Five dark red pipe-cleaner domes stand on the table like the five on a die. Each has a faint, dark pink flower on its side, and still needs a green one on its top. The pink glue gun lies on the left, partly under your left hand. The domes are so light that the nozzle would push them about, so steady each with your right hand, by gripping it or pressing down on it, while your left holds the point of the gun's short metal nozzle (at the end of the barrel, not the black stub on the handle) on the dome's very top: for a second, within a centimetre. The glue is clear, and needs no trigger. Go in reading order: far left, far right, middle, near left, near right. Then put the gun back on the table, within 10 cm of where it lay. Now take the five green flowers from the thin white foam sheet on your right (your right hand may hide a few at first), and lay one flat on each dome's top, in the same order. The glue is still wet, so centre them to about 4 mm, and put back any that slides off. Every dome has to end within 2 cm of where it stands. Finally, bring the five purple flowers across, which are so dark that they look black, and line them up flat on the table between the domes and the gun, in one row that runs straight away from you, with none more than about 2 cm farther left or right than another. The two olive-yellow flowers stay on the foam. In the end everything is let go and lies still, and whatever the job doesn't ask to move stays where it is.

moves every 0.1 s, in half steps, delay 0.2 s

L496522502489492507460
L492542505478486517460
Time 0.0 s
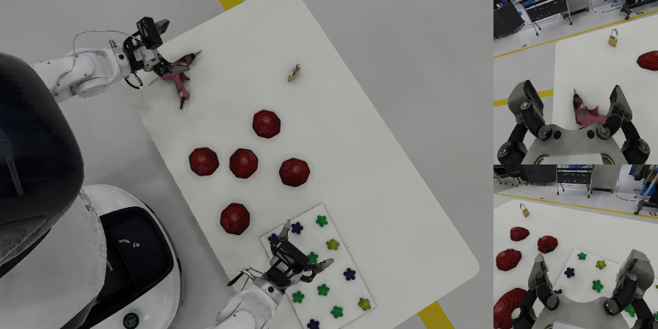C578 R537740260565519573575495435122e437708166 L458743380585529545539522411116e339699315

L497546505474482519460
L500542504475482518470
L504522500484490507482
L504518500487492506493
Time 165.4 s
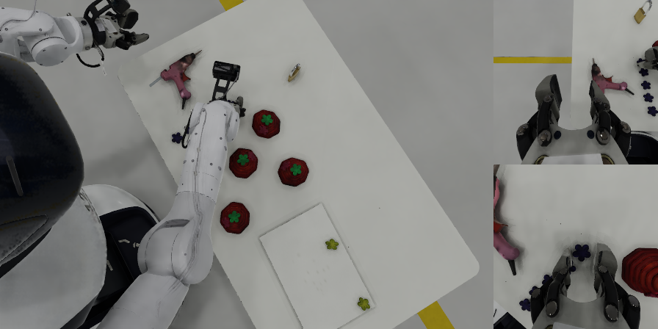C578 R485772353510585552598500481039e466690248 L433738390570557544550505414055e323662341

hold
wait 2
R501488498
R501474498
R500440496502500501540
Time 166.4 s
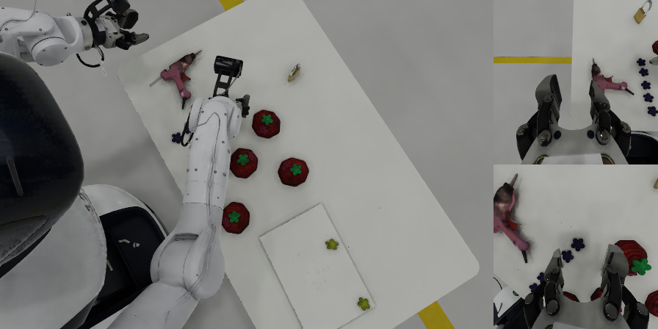C578 R489755348512585552598499478087e474696237 L433738390570557544550505414055e323662341

R522472445511508497507
R522488441508508498500
R521492438507508497500
R524494437507510497500
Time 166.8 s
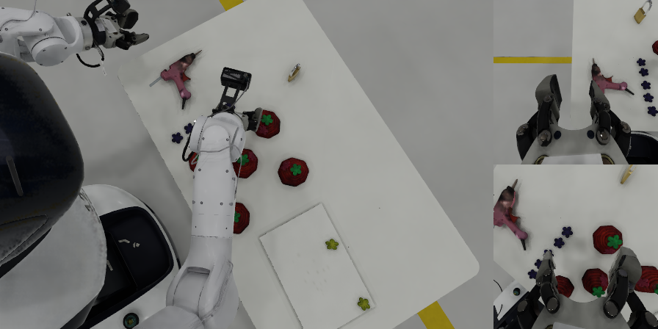C578 R494751337517582555596498473099e478701224 L433738390570557544550505414055e323662341

R523494439508510498500
R525494440508510498500
R526494438508510498500
R526494438509508496500
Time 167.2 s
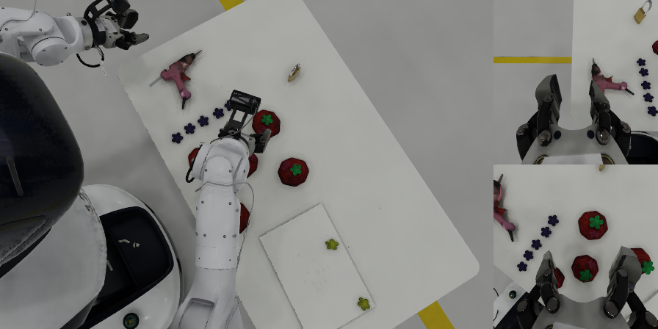C578 R501749322524578558593497465099e480704208 L433738390570557544550505414055e323662341

R526496438507508497500
R524496437507510497500
R526494438508510498500
R525496436507510497500
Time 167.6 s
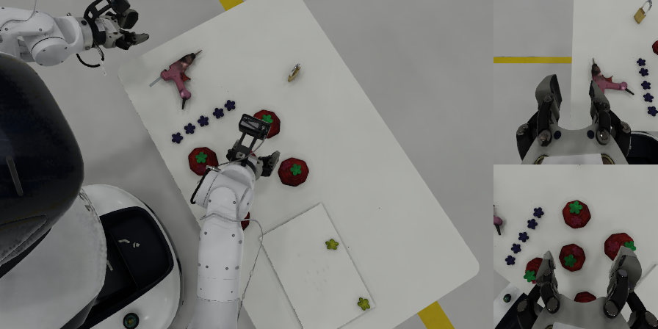C578 R507749309530574560591497458099e480705193 L433738390570557544550505414055e323662341

R527494437507510497500
R526496438508508498500
R527496437508510498500e479494438
R527496437507510497500e476492439
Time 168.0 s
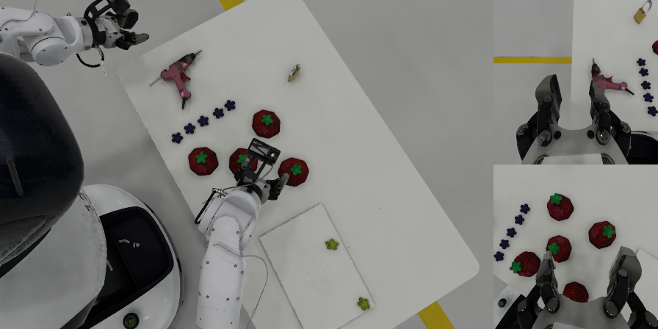C578 R512748298535570562588497453099e478704182 L433738390570557544550505414055e323662341

R527496437507510497500
R528496435507510497500
R527496437507510497500
R527496437507510497500
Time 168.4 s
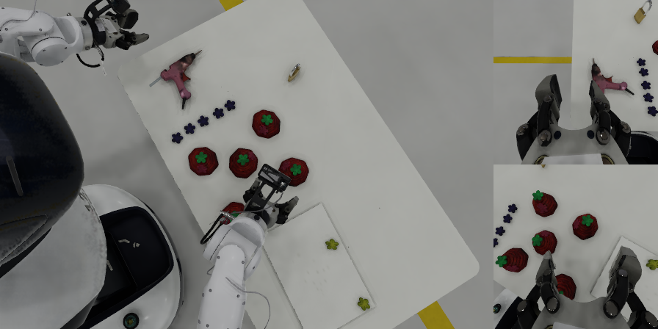C578 R518747285542566562584497446099e475701169 L433738390570557544550505414055e323662341

R528496435507510497500
R528496435507510497500
R527496437507510497500
R515500460504506498500
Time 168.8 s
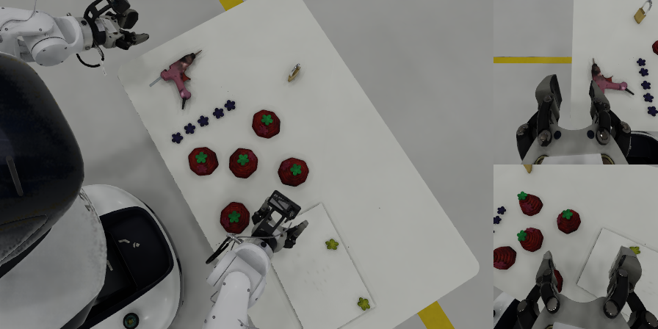C578 R524746272548562562580498440099e472696159 L433738390570557544550505414055e323662341

R513500468503504499500
R515498464503504499500
R517498461504506498500
R507498476e486494484
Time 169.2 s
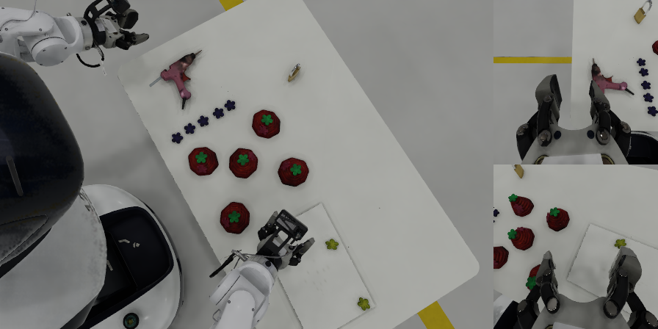C578 R528745264552559562577499437099e470692153 L433738390570557544550505414055e323662341

R505500480500502500500
R508498484503504499500
R508498484
R505500484
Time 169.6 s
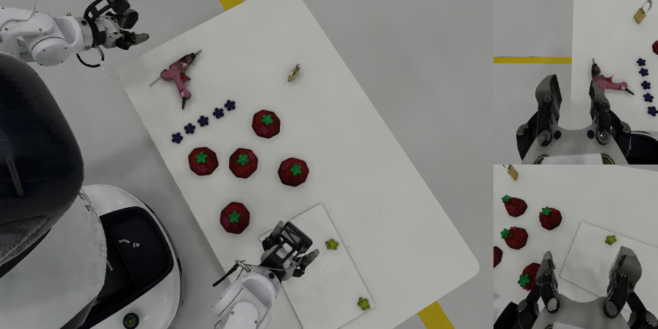C578 R530745259554558561575499434099e469690149 L433738390570557544550505414055e323662341

R507500485501502498500
R506500487
R505500484
R505500489500502500500
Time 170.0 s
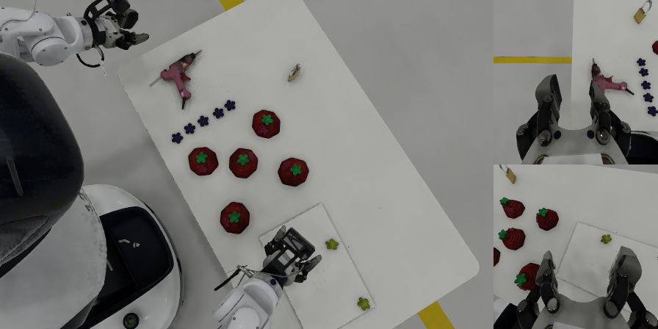C578 R531745256555557561575499433099e468688148 L433738390570557544550505414055e323662341

R500500496
hold
hold
hold
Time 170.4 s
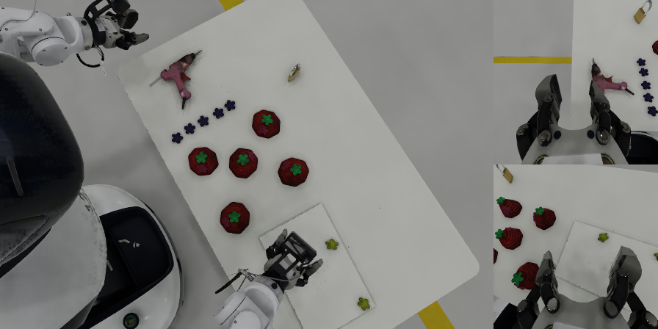C578 R532745255556557561574499433099e468688147 L433738390570557544550505414055e323662341

hold
hold
hold
hold
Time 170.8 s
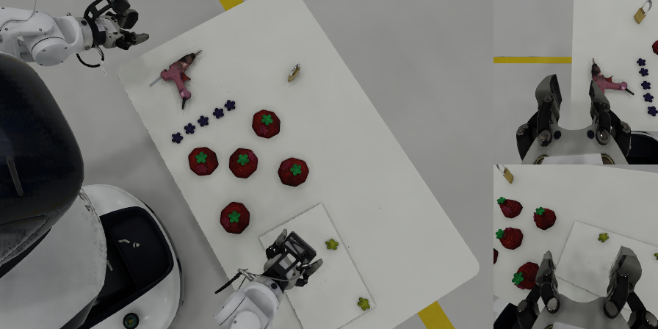C578 R532745255556557561574499433099e468688147 L433738390570557544550505414055e323662341

hold
hold
hold
hold
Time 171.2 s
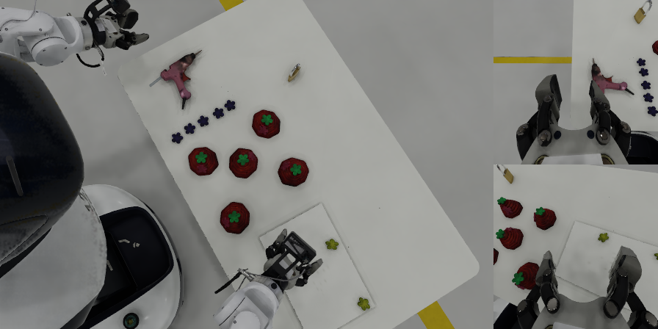C578 R532745255556557561574499433099e468688147 L433738390570557544550505414055e323662341

hold
hold
hold
hold
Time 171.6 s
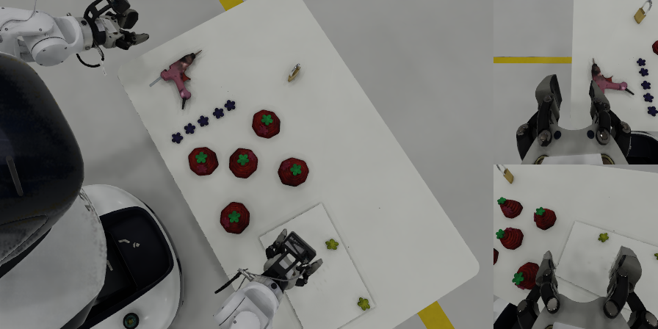C578 R532745255556557561574499433099e468688147 L433738390570557544550505414055e323662341

done
